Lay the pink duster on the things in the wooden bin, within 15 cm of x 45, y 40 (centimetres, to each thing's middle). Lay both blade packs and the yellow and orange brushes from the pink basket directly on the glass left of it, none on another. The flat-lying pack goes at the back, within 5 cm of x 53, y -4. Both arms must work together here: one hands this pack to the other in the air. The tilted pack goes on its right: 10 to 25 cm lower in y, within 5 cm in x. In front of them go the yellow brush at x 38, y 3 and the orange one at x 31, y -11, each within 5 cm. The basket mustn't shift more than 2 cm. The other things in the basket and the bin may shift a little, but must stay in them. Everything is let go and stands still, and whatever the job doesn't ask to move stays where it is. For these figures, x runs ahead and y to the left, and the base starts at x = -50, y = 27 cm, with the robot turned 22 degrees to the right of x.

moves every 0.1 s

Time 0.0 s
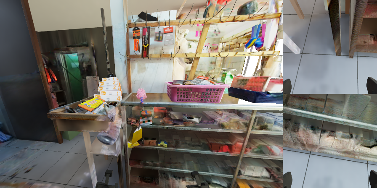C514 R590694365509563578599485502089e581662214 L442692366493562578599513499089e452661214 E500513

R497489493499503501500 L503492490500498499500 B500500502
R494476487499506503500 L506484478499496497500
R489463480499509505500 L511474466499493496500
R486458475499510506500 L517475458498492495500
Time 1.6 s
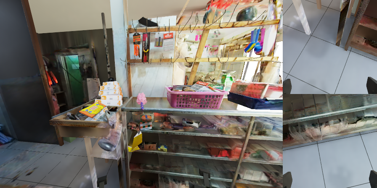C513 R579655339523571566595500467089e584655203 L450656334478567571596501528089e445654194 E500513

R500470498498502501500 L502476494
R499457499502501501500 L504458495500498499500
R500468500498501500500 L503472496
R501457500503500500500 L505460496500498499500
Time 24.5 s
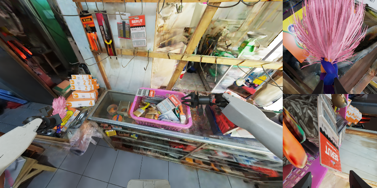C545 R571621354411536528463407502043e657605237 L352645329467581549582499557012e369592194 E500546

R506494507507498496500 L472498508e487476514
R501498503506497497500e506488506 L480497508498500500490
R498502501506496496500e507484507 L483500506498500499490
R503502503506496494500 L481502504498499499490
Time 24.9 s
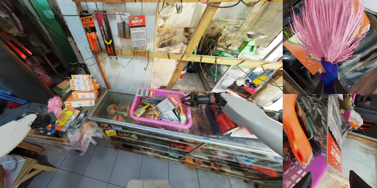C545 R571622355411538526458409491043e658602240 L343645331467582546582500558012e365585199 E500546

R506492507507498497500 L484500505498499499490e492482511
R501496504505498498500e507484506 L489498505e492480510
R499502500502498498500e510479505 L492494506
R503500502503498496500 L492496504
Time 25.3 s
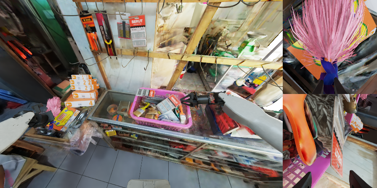C545 R570623355412540524456411485043e660598242 L339645333468583545582500558012e363581202 E500546

R507490508507499497500 L493499503499500500490
R503494505506498498500e506484505 L492500502
R500502501504498497500e507482506 L493500502499499499490
R503501502504498496500 L495497505e496488507
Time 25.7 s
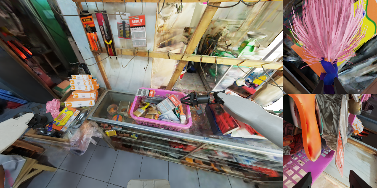C545 R571624356412542524453414478043e662594243 L336648332469585543581500559012e363580203 E500546

R505490507506499498500 L497494506e496488506
R503494505505499498500e504486505 L498494504
Re504488504 L500498501
R503498502
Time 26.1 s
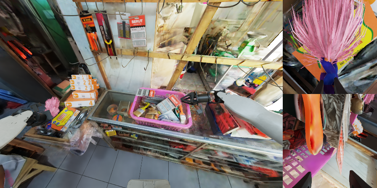C545 R571623357413542525452417473043e663591244 L335646334468584543581500558012e362577204 E500546

R503493504
R501497501
hold
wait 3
R493501502500500500495 L500505500
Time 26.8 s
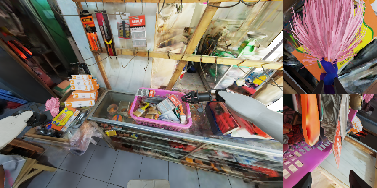C545 R572622358413542526451417472042e663591245 L336646334468584544581500559012e362577204 E500546

R487502504500500501495 L500510500
R480502506500500501495 L500516500
R474501506e493500516 L500516503
R476500505e495496516 L499511506
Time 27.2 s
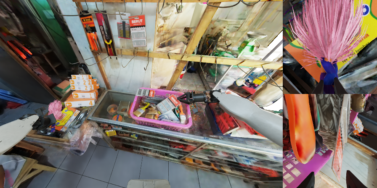C545 R564626359413542525452417474036e661593248 L336655333468584543581500559012e361576206 E500546

R482496507 L499510505
R488491508 L500508502
R490495504 L502507500
R494498501500499501463e500494505 L502504499499501500525
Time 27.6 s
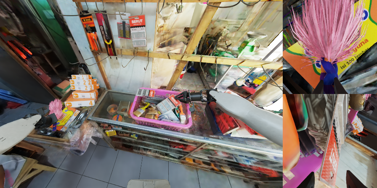C545 R561624361413542526451417472036e659593251 L335656335467583545581500559012e361574209 E500546

R496499500500499501463e501493504 L502503498498501500525
R500494502501500500480 L501501498499501500520
R505503504501501496492 Le501503499
R507507503500502496494
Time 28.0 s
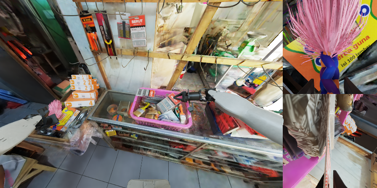C545 R557621360411538524456415471007e659591253 L336658334468584544581501558035e361575209 E500546

R506507503500502496494
R506507503500501497494
R505506502500501497494
R505506502500501497494
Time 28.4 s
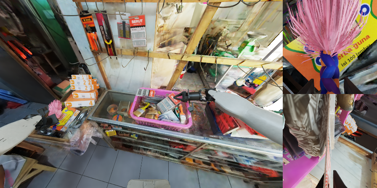C545 R558621360411538524456415472007e659591253 L336658334468584544581500558035e361575208 E500546

R504505502500501497494 L502491498
R504505501 L503486496
R503504501 L506480491
R506500503 L513479485499501501500
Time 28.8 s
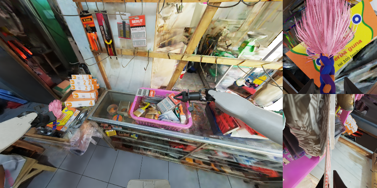C545 R558621360411538524456415472007e660591253 L337648334468583545582500558035e362577204 E500546

R509495504e506484503 L518480482500503501500
R510494504e507482503 L516487487501503500500e510520477
R513488505500501498494 L520490488503505503505e511522476
R513482506500501500494 L526485491506508505505
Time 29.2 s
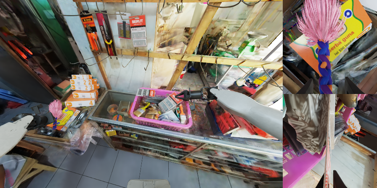C545 R561620361412541525453416472007e661587253 L342643330467581548584502554037e365584196 E500546

R507485502 L521486496505506503500
R500483498497501507494 L523494495504508504500
R496480494495502511494e506488497 L528491497507511508500e514519478
R494481494497501510494e505487498 L525493497506509505500e514522482
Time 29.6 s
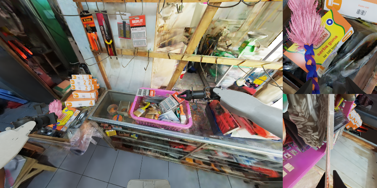C545 R564619362413540528454414479006e663585252 L352635329466572560590508542039e368588189 E500546

R487477490496501512494 L526496495506508503500
R482474487493502516494 L528489498509511507500
R482476487495501516494 L524489500507509505500e512514486
R480478485494501516494 L524494496505508505500e516519485
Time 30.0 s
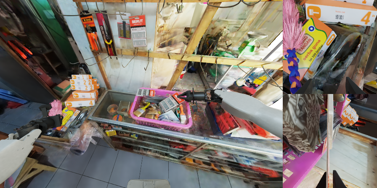C545 R563618359411534530461409488006e665583249 L363633328470563571595512529039e372593181 E500546

R478474484492503520494 L527489498509510507500
R481476486495501517494 L524492498507508504500
R481478486495501517494 L524494497505508505500e514514487
R479474485493503520494 L527489498508511508500e518519485
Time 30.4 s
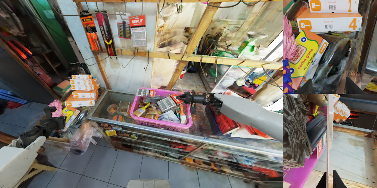C545 R559615355409524533474403499006e665583247 L372629328474552581596519518039e377598176 E500546

R482474487495501517494 L523489499507508504500
R476476487497501515494 L524494497506508504500
R470474488496503516494 L528489498508511508500e513509487
R473474488497501515494 L523491498506509505500e517517490
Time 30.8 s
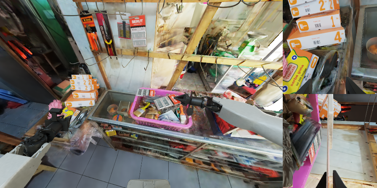C545 R554613353409517537484401505006e666584245 L382626328482543588596527507039e381601171 E500546

R469477488499500512494 L519492498506506503500
R462476491501502511494 L521490499507508506500
R459474489501501511494 L524489499506509506500e511509493
R457474487501500511494 L525491498506509505500e516515492
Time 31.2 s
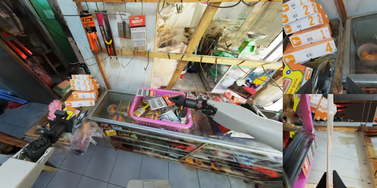C545 R544612349409513540488401506006e664587247 L391623327490535593594534498039e385604168 E500546

R457475490502501510494 L522489499508508505500
R455474490502501509494 L523489499507509506500
R453474487502500509494 L525490499506510506500e511508495
R454473487503500510494 L526490499507510506500e516514495
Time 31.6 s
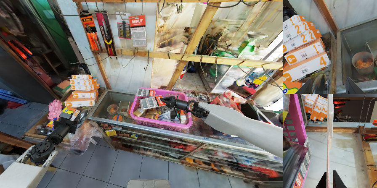C545 R529610347411510545491401504006e659593251 L402619326501524597589544488039e388607166 E500546

R455474488503500510494 L523488499508508505500
R455475488502501509494 L528487498508510506500
R454474487502501509494 L534486498509513509500e507506498
R466475489502499509494 L524490499506509506500e514513498
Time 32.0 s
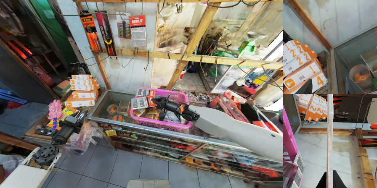C545 R516608345413508549492400502006e653600256 L412615326512515598582554482039e391609164 E500546

R475477491501498509494 L522490499507508504500
R481478493501499508494 L529486498509511507500
R486479494501499507494 L521490499506508506500e506507502
R489479493501498507494 L523489499506509506500e509510503
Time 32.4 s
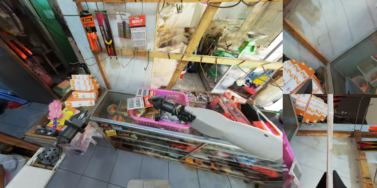C545 R510607344413507549493400502006e649603258 L423611325525507597574563477039e393612165 E500546

R492480494501498507494 L529486499509511507500
R493481495501498507494 L521490499507508505500
R493481495501498507494 L522488500507509506500e501504507
R494481495501498507494 L529486499509512508500e501506510
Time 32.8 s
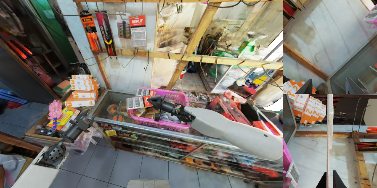C545 R510606343413505549495400501006e649603259 L431608324536501593566571474039e395614166 E500546

R495486496500499505494 L521488500507508505500
R497490498500499503494 L520490499505507505500
R498494499 L523489499506509506500
R500496500 L524488499507510506500e498504511
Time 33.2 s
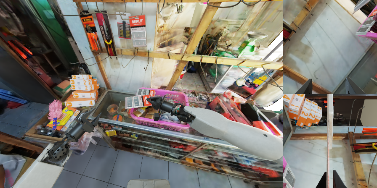C545 R508603342412502548499400501006e649603259 L442605324549496587555579473039e394616169 E500546

R500497500 L513491500504506504500e503506507
R500498500 L509492501504503502500
L512494499504504502500
L513494499503505503500
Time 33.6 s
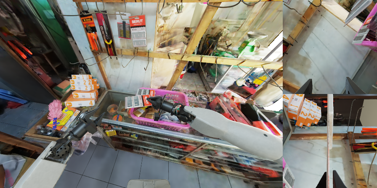C545 R508603342412501548499400501006e649603259 L446604323554494584550582473039e394617172 E500546

L509493500503504503500
L508492500503503503500
L506494500502503502500
L507495500502503501500
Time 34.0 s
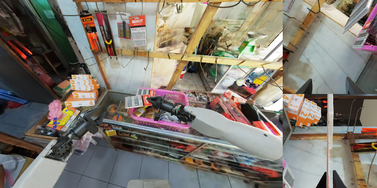C545 R508603342412501548499400501006e649603259 L449601323558493581547585474039e393617174 E500546

L507496500503503501500e500502504
L507496499503503502500
L503496500
L501497501
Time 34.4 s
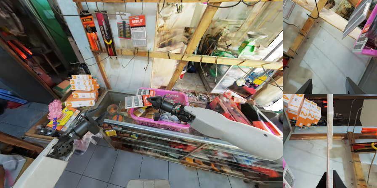C545 R508603342412501548499400501006e649603259 L451600323560492579545586475039e392618175 E500546

L501498500
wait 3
L505499502502503502500
L509499503504506504500
L511498506507509507500
L513497507509511508500
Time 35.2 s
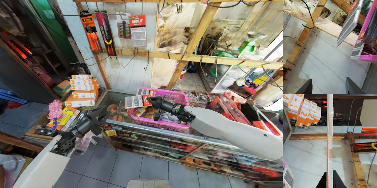C545 R508603342412501548499400501006e649603259 L455601324567491574538590476039e391617179 E500546

L514497509509512509500
L515497509509512509500
L515495509510512509500
L515494509511512508500
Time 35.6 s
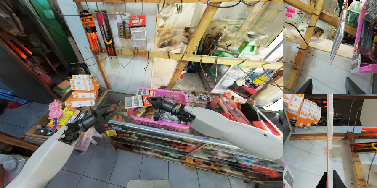C545 R508603342412501548499400501006e649603259 L462602326580493559521596482039e386617190 E500546

L515495509510512509500
L514495510510512509500
L515494510510512508500
L516494511509511507500e488489537
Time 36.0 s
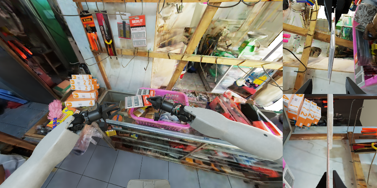C545 R508603342412501548499400501006e649603259 L471602329591497541506600494039e384617205 E500546

L518493511508508505500e488487534
L519494511506506506500
L518492512504502503500
L520493510
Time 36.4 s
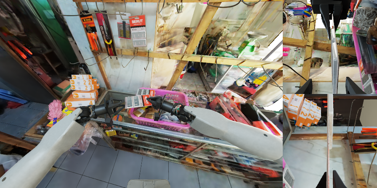C545 R508603342412501548499400501006e649603259 L478601333594500534499600501039e381615216 E500546

L516496507e498495515
L511497504e493489513
L502496503501501501461
L497492505502500500461
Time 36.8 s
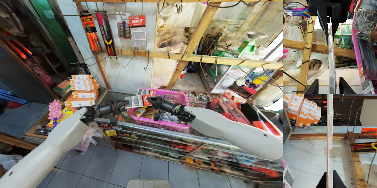C545 R508602342412501548500400501006e649603259 L483602334594501534499600500015e381614220 E500546

L499496502501500500476
L499498501500499500494
R500502500 L500499501500499500495
R500503500 L500499501500499499495
L499499501
hold
R500500500500500500526 L499498501
R500500500500500500526 L499498501
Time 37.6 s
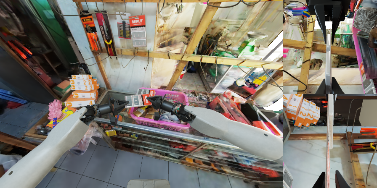C545 R508602342412501548500400501020e649603259 L482602335594501535499600501006e381614220 E500546

R500499500500500500519 L500497500
R500498500 L501498498
L501498498
L501499499
